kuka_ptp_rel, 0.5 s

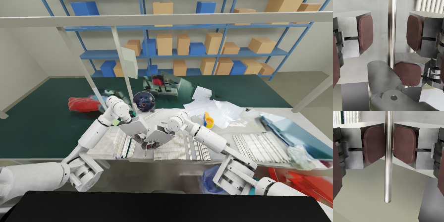R joints 137 -111 36 54 48 -70 -131, 454 177 61, -2 57 -82, 4 -82 -57, 16. L joints -114 -93 126 -94 -24 105 -49, 505 171 61, 1 -26 -96, 5 -96 26, 48. Torso joints 362. Base. Camera 63 -2 886, 69 2 -73, 2 -100 -1

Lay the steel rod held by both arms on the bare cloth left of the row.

R: PTP_REL {A1 0.00, A2 0.00, A3 0.00, A4 0.00, A5 0.06, A6 0.06, A7 0.01}
R: GRIP(15.6)
L: PTP_REL {A1 0.59, A2 -0.10, A3 0.48, A4 1.29, A5 0.66, A6 -1.68, A7 0.19}
L: GRIP(25.8)
